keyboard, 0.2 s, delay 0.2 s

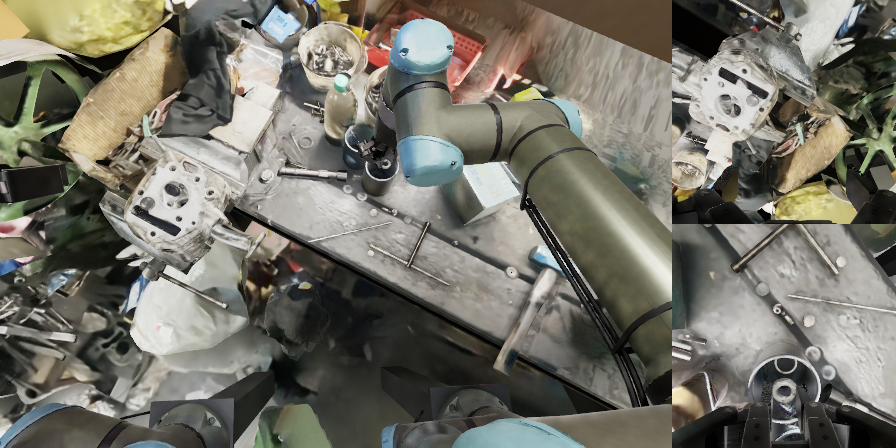R 122 692 339, 0 100 0, -92 0 -38, 22. L -329 389 163, -2 87 49, -100 1 -6, 87. Camera 815, 3 96 28, 100 -3 0

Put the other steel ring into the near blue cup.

R> f15 x22
